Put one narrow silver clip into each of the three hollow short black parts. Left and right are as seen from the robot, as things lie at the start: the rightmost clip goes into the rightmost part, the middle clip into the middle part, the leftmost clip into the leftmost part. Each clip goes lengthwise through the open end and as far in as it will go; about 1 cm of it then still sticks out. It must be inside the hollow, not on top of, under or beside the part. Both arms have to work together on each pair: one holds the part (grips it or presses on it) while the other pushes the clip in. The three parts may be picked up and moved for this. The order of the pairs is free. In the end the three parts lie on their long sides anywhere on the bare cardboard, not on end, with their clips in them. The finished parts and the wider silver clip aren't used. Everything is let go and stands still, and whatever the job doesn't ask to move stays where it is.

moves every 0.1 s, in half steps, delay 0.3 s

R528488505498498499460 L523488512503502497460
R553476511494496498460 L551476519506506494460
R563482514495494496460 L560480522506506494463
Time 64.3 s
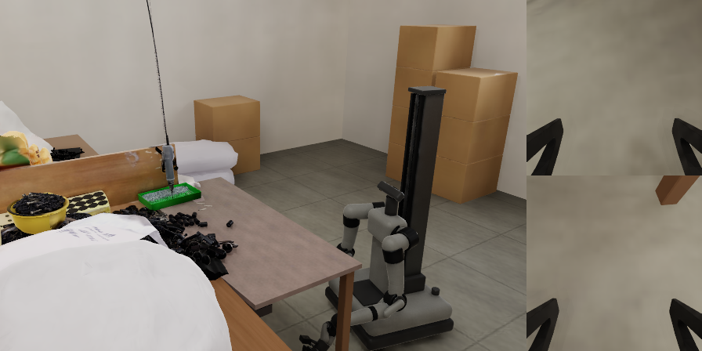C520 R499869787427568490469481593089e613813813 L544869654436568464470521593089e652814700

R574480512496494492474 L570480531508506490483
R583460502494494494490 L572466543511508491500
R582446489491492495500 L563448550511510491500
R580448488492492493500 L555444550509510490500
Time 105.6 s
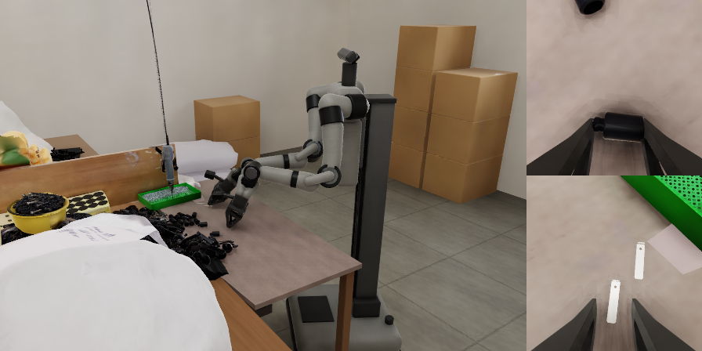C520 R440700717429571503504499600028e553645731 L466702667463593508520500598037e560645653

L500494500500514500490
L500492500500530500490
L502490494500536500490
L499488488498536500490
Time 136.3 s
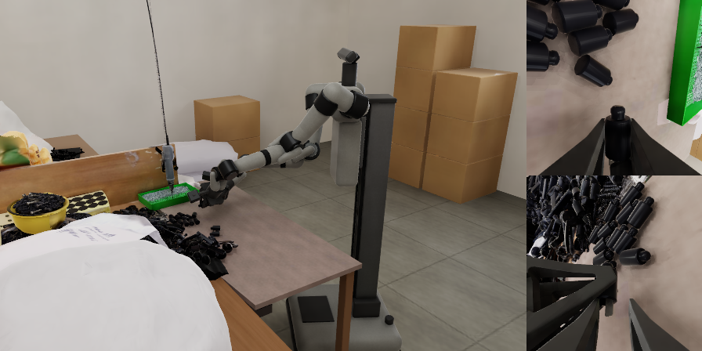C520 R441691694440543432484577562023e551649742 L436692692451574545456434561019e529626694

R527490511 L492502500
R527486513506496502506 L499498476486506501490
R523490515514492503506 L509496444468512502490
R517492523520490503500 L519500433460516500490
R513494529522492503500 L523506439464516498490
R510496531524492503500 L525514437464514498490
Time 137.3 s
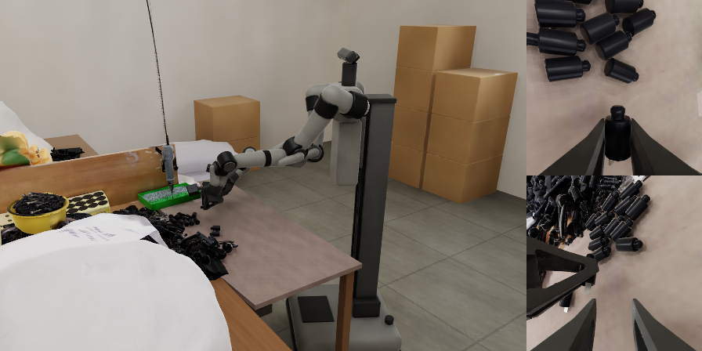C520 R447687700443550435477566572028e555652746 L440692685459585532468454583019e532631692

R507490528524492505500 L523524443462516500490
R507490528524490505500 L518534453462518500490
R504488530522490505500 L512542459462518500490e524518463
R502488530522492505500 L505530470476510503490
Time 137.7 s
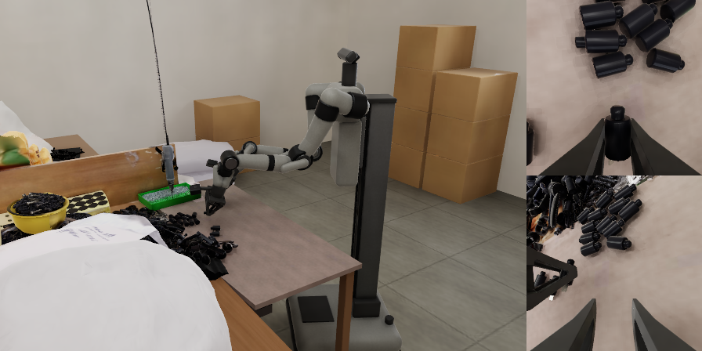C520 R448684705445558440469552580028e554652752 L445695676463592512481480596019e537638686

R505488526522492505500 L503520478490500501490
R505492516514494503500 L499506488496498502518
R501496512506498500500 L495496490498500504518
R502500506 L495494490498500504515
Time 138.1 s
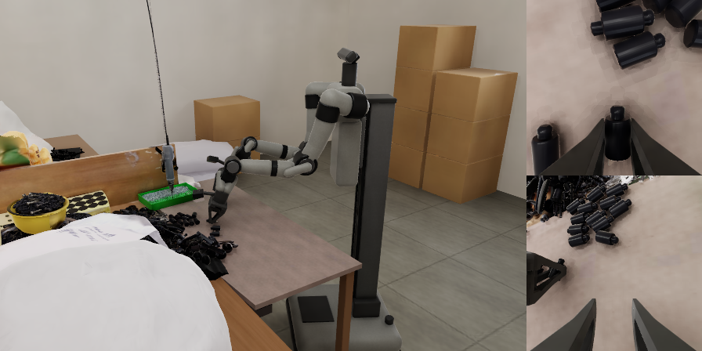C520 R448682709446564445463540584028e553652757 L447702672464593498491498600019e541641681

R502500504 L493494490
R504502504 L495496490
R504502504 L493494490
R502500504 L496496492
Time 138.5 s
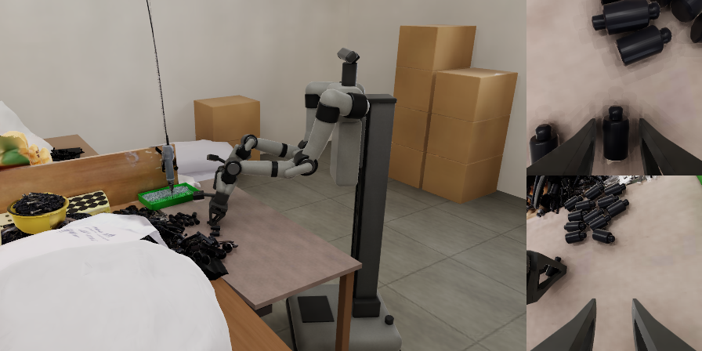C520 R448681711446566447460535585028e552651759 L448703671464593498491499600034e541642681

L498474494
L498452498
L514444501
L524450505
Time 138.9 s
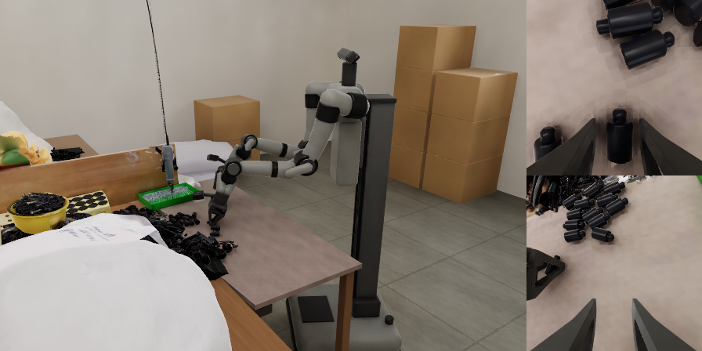C520 R449681711446566448460535585028e552651760 L447703671463593497491500600034e541642681

L530466503
L524490499
L522492501
L522484503
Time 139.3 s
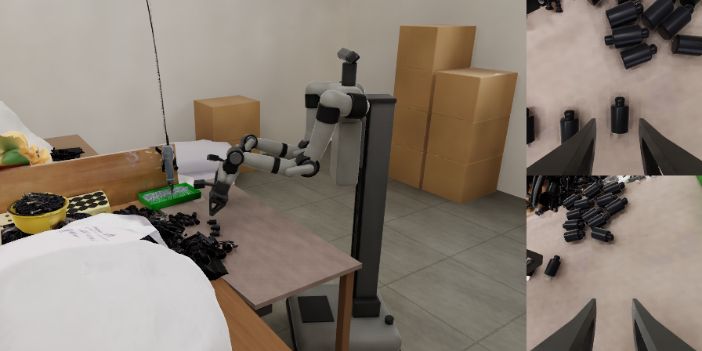C520 R449681711446566448460534585028e552651760 L449691670461592497490499600034e543643681

L520482503
L518490501
L516494501
L516492501
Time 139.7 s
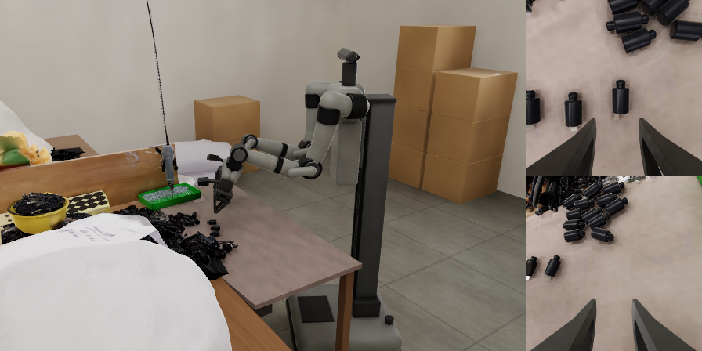C520 R449681711446566448460534585028e552651760 L453688671462592497490499600034e546645680

L514490499
L514490497
L510492499
L506498494
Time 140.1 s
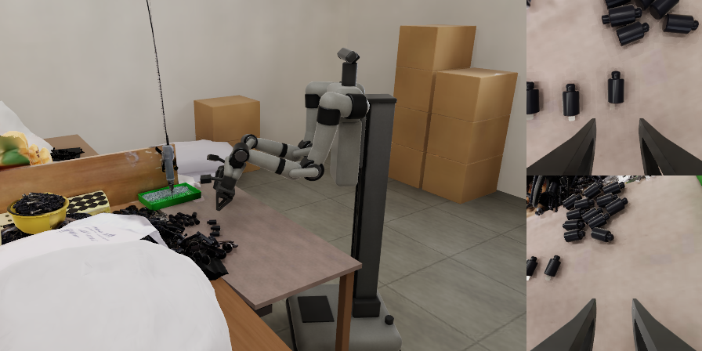C520 R449681711446566448460534585028e552651760 L455686672462592497491499600034e547646678

L506500494
L504500496
L504500498
L504500498
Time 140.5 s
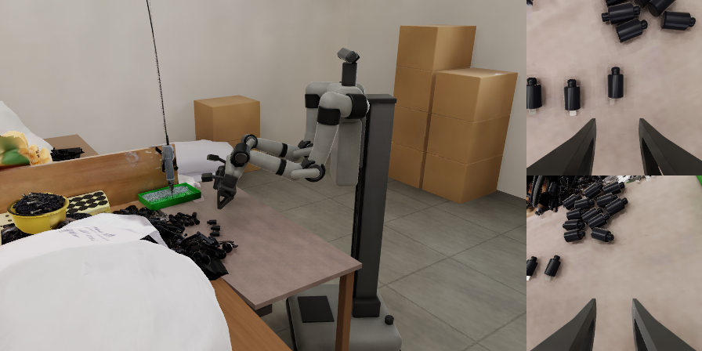C520 R449681711446566448460534585028e552651760 L456685672462592497491500600034e548646676

hold
hold
hold
hold
hold
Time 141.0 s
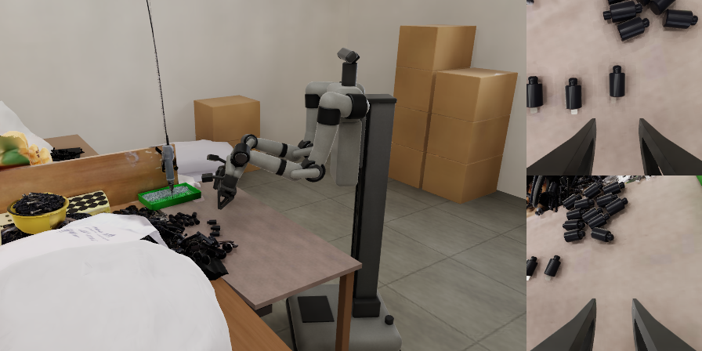C520 R449681711446566448460534585028e552651760 L456685672462593497491500600034e548646676

hold
hold
hold
hold
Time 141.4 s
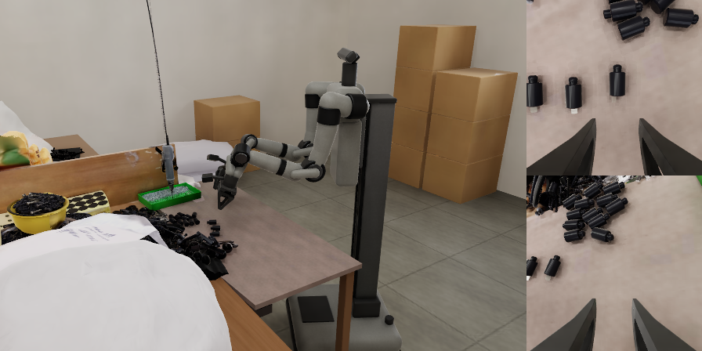C520 R449681711446566448460534585028e552651760 L456685672463593497491500600034e548646676

hold
hold
hold
hold
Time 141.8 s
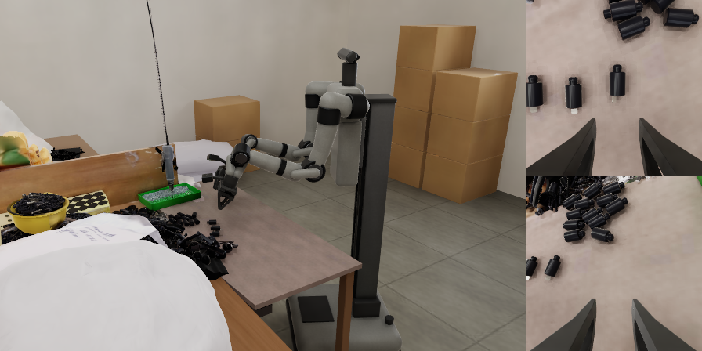C520 R449681711446566448460534585028e552651760 L456685672463593497491500600034e548646676

hold
hold
hold
hold
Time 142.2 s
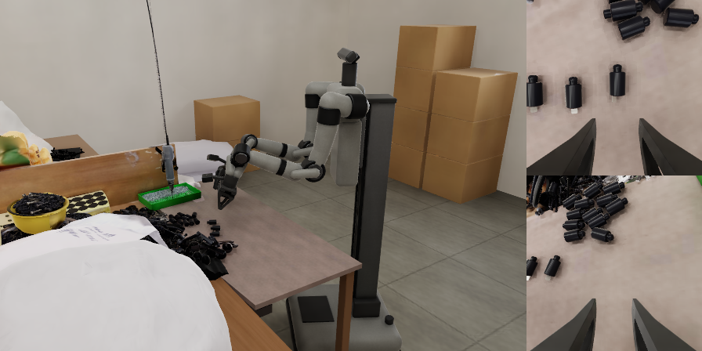C520 R449681711446566448460534585028e552651760 L456685672463593497491500600034e548646676

done
